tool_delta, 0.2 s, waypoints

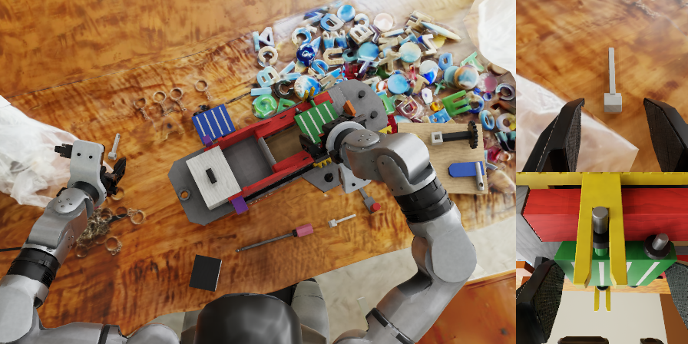R 111 741 248, -25 83 50, -90 -1 -44, 68. L -276 831 223, 15 66 73, 98 1 -21, 42. Camera 846, 0 97 23, 100 0 0

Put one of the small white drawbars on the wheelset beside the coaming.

R500500500500500500459 L500500500500500500501
